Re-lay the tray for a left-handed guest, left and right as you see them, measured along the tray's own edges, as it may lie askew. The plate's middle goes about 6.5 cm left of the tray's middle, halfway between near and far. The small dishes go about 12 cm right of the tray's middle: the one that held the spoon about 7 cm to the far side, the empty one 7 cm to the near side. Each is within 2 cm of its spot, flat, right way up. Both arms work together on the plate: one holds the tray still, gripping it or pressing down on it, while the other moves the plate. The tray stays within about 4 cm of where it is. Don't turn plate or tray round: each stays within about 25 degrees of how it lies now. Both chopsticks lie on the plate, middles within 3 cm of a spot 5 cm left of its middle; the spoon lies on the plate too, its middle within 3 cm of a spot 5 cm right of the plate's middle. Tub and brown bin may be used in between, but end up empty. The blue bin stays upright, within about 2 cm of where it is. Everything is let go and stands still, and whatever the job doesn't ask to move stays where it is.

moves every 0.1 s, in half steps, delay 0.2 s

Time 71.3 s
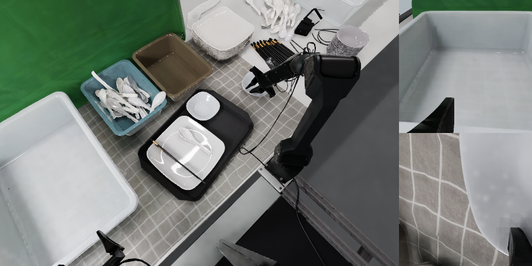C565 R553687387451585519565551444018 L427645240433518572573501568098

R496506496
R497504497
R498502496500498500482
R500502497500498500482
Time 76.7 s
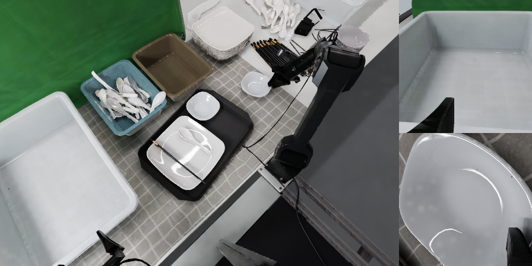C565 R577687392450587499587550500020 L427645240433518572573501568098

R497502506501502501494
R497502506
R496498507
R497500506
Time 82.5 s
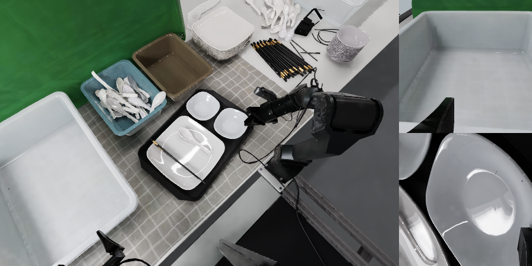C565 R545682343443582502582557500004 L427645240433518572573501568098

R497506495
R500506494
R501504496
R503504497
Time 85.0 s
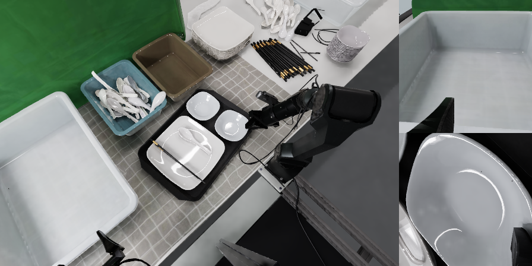C565 R548685342443582501582557499016 L427645240433518572573501568098

R416404495538464488513
R406396494543462485518
R405394498546464485513
R408392501547466483519
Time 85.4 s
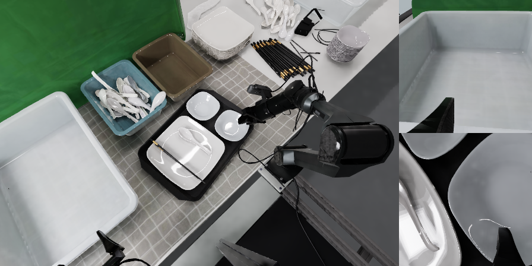C565 R538672341448585506584549523037 L427645240433518572573501568098

R408390503549466485514
R439422505535480491506
R471454506518492498500
R492478503507500501500
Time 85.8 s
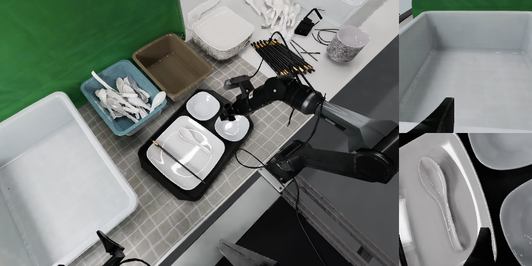C565 R523657340456588516580531552059 L427645240433518572573501568098

R494484500
R494484500
R494484500
R496486502
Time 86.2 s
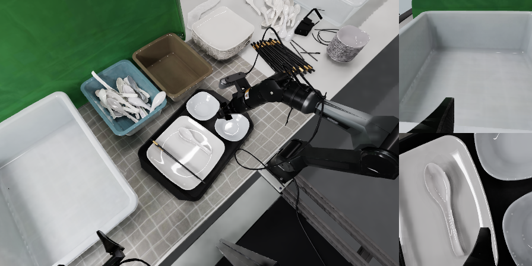C565 R522655341457588519579527555059 L427645240433518572573501568098

R499490499
R501494499
hold
hold
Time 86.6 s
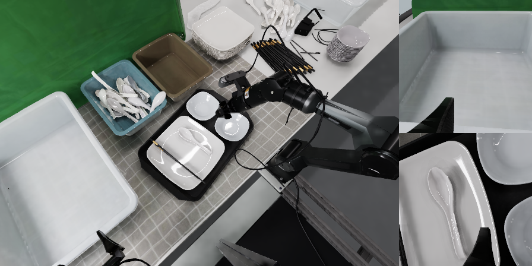C565 R521653341456587521579527555059 L427645240433518572573501568098

hold
hold
hold
hold
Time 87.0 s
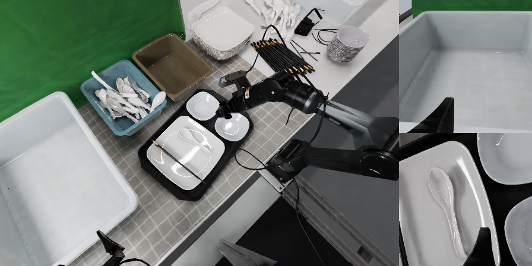C565 R521653341456587521579527555059 L427645240433518572573501568098

hold
R474508493501498499500
R450518487505494497500
R413530483510492495491
R389540483511490494491
R373544480514488494489
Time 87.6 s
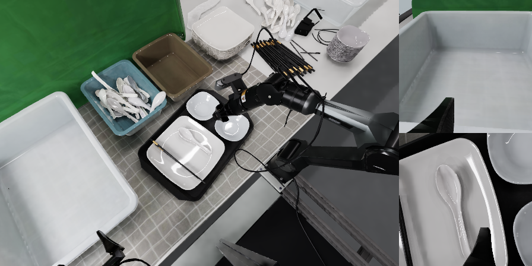C565 R517654338456587521577525558057 L427645240433518572573501568098

R368546476514486494492
R365544473515486495490
R367546472514486494493
R368546470514486494490
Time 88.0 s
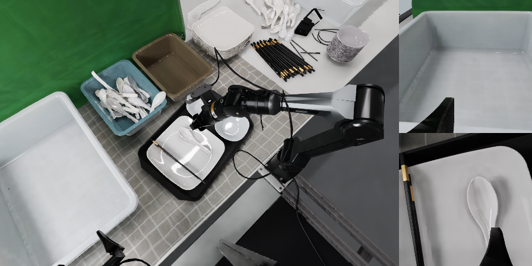C565 R497661334460588523574517565043 L427645240433518572573501568098

R368548470514484494493
R372548469514484494491
R378548468512484492493
R402542474511488491493
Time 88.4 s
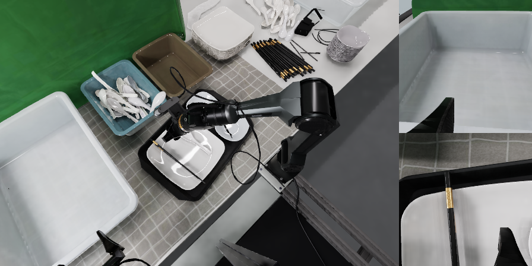C565 R474668330461588527569508572031 L427645240433518572573501568098

R425536481508490491500
R461526489505494494500
R486518495503498494500
R499514499
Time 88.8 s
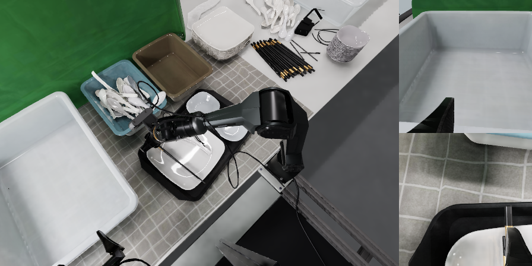C565 R458674325461587529564503577023 L427645240433518572573501568098

R503512500
R503512500
R503512500
R501512499
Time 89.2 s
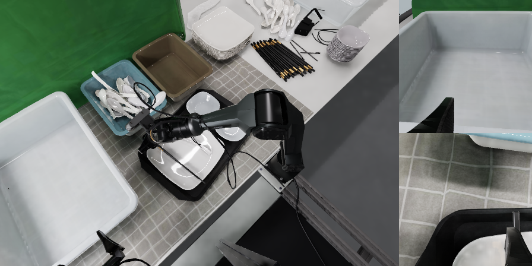C565 R456674325462588529564502577023 L427645240433518572573501568098

R501508499
hold
hold
hold
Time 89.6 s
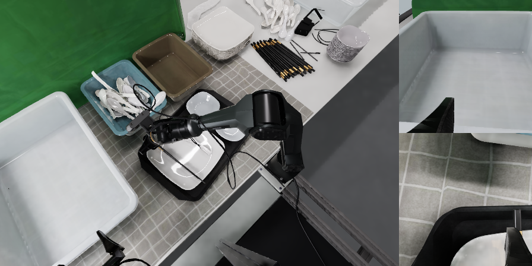C565 R457676325463588529564501577023 L427645240433518572573501568098

R492518506
R485534511501498501500
R481540512
R482524508
R484518509
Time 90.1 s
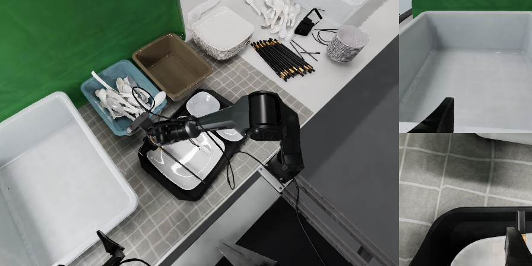C565 R456679325464588530562499578023 L427645240433518572573501568098

R484516512
R484516512
R488510511
R490502508
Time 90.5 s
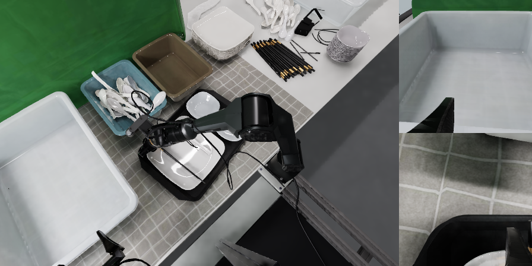C565 R454684326464588530562499579023 L427645240433518572573501568098

R492498506499502504492
R493496505499502504492
R493496505
R495498503
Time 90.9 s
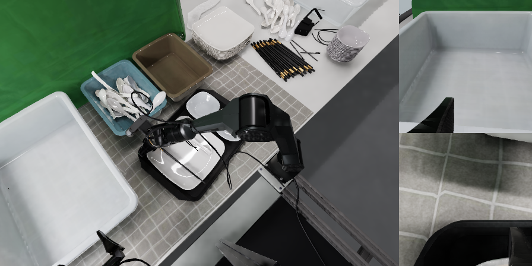C565 R454685327464588530562499579017 L427645240433518572573501568098

R497498503
hold
R500500500500500500485
R500500500500500500485
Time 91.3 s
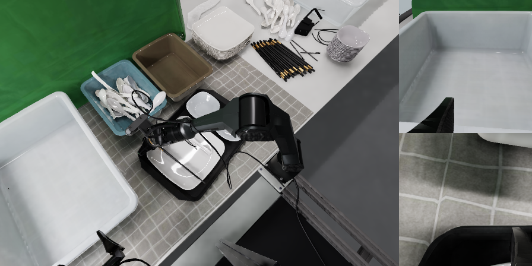C565 R453685327462588530562500578015 L427645240433518572573501568098

R500500500500500500495
R500500500500500500495
R500500500500500500495
R500486500
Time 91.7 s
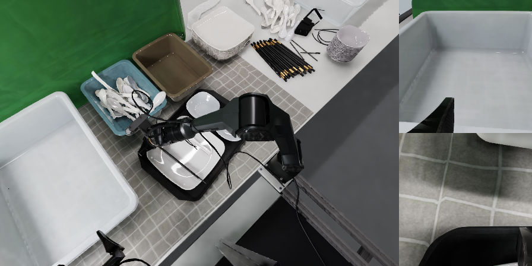C565 R453685327462588530562500578006 L427645240433518572573501568098

R501472499
R503474500
R504480498
R504484498
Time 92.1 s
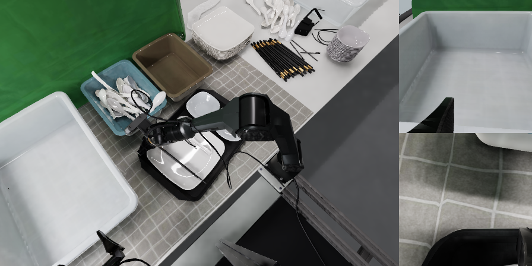C565 R452684327462588530562500578006 L427645240433518572573501568098

R504488498
R504488498
R504488498
R503490500
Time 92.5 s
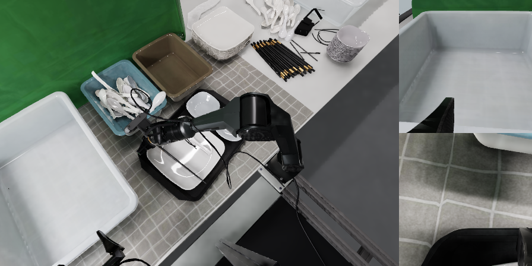C565 R453683327462588530562500578006 L427645240433518572573501568098

R501494499
hold
hold
hold
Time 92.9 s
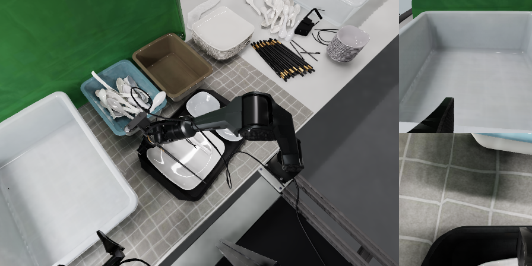C565 R453681327462588530562500578006 L427645240433518572573501568098

hold
R513502501
R523504502
R528508501
R524512503
R519510503
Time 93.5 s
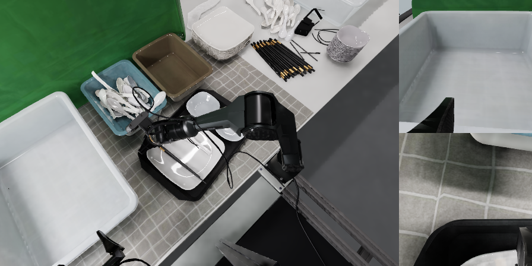C565 R455681327463588529562500578006 L427645240433518572573501568098

R512512505
R507516504
R506520503
R503520503
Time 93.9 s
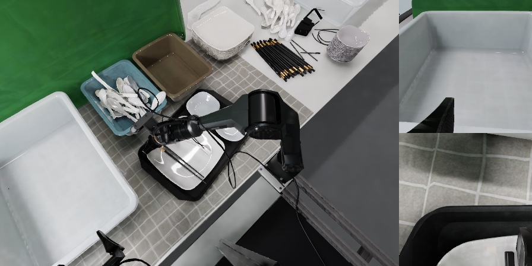C565 R458682327463588529563500578006 L427645240433518572573501568098

R501516501
R501514501
R503514503
R504514501
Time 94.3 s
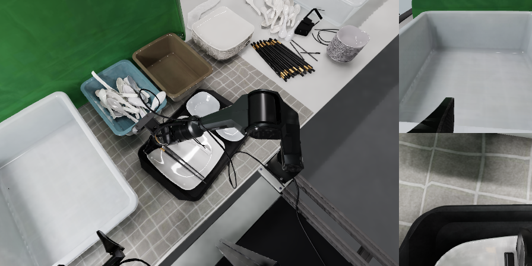C565 R458683328462588530563501578006 L427645240433518572573501568098

R504514501
R504514501
R501512501
R501510501
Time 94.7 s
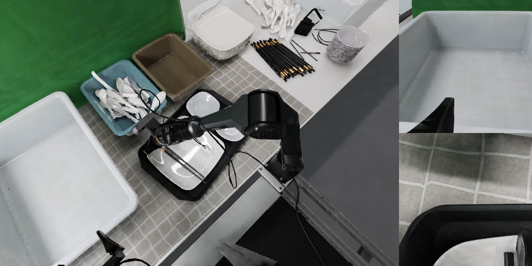C565 R459683328462588530563501578006 L427645240433518572573501568098

R500508500
R501506499
hold
hold
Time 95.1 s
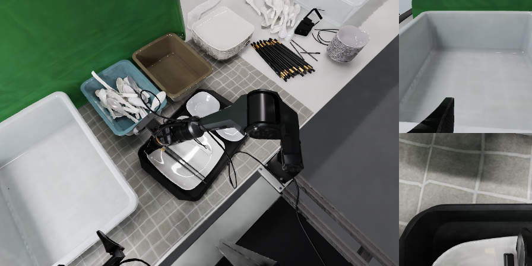C565 R459684328462588530562501578006 L427645240433518572573501568098

hold
hold
R500500500500500500514
R500500500500500500510
R500500500500500500506
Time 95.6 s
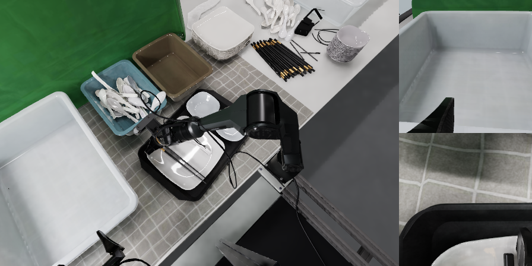C565 R459685328462588530562500578009 L427645240433518572573501568098

hold
hold
hold
R508480494
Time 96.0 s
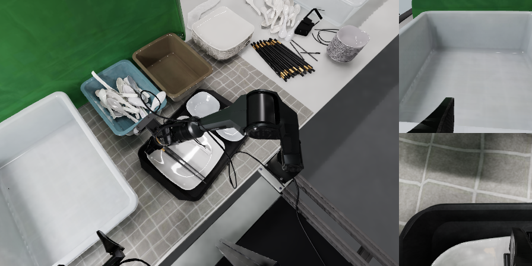C565 R459685328462588530562500578016 L427645240433518572573501568098

R518460486
R526440486500498500500
R530424484
R562424488497496500511
R592428494496494499511
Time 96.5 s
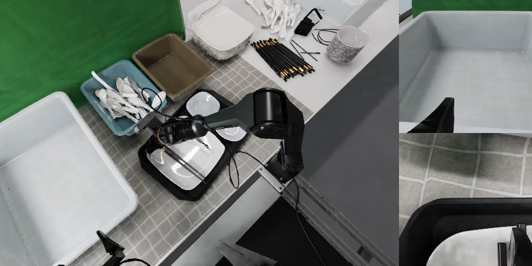C565 R461679327461587530562501578016 L427645240433518572573501568098

R616438499494494500514
R626444506496494502510
R632450509496496502513
R631450507495494503509
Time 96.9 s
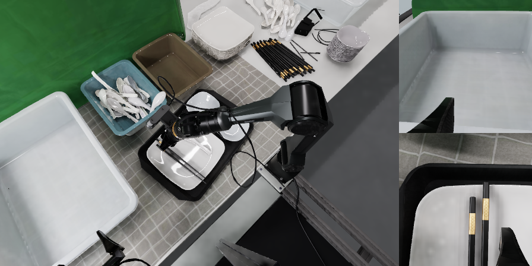C565 R475668326460588527559502581032 L427645240433518572573501568098

R629452506495494503512
R631454504495492503509
R632454503495492503513
R632456503494492500509
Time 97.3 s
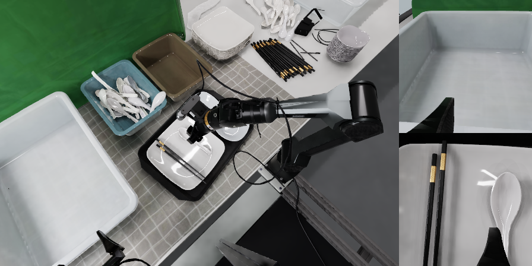C565 R497660328457587524557505582049 L427645240433518572573501568098

R586470497494492500500
R541486491496494499500
R512496489
R504496493
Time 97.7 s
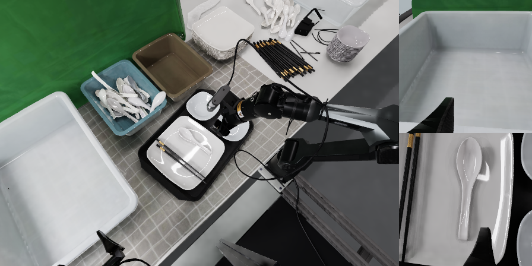C565 R515653330456587521554507584059 L427645240433518572573501568098

R504496493
R503496494
R501496496
R501498496
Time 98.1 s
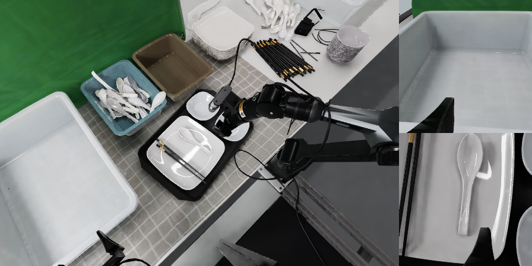C565 R516653329456588520554507584059 L427645240433518572573501568098

hold
hold
hold
hold
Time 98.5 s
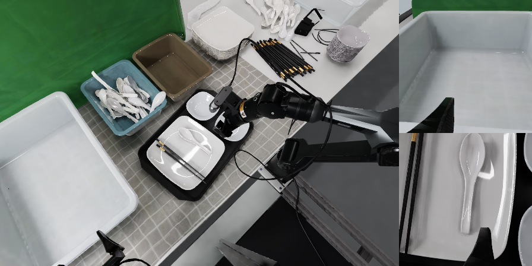C565 R516653329456588520554508584059 L427645240433518572573501568098

hold
hold
hold
hold
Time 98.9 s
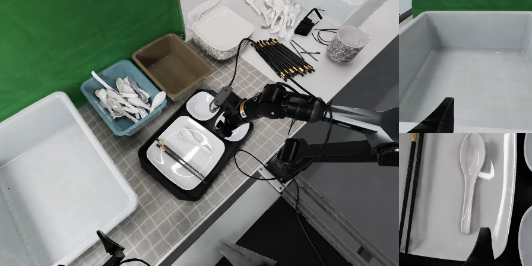C565 R516653329456588520554508584059 L427645240433518572573501568098

hold
hold
hold
hold
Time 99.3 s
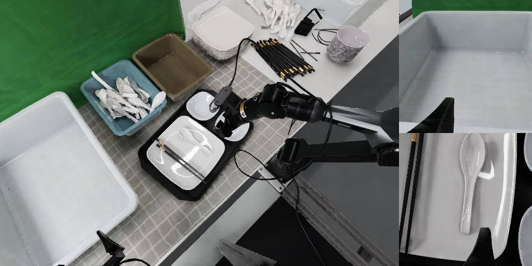C565 R516653329456588520554508584059 L427645240433518572573501568098

hold
hold
hold
hold
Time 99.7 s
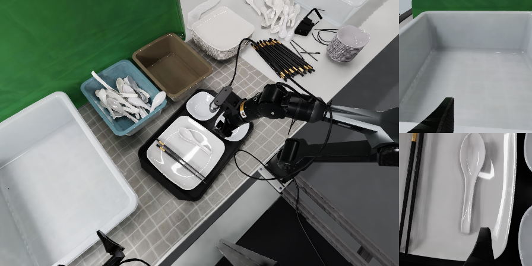C565 R516653329456588520554508584059 L427645240433518572573501568098

done
